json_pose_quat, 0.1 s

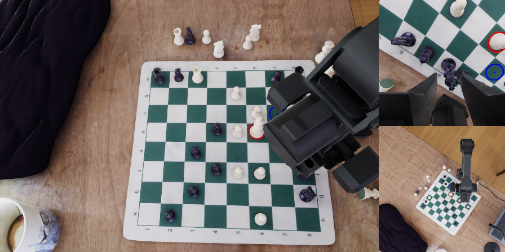R 86 61 57, 0 0 -100, 57 -82 0, 29. Camera 238 233 578, 9 -36 -93, -100 -3 -8
{"arm": {"position": [0.086, 0.061, 0.057], "rotation": [0.002, -0.954, -0.300, -0.001], "gripper": 0.029}}

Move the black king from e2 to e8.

{"arm": {"position": [0.089, 0.063, 0.071], "rotation": [0.002, -0.954, -0.300, -0.003], "gripper": 0.031}}
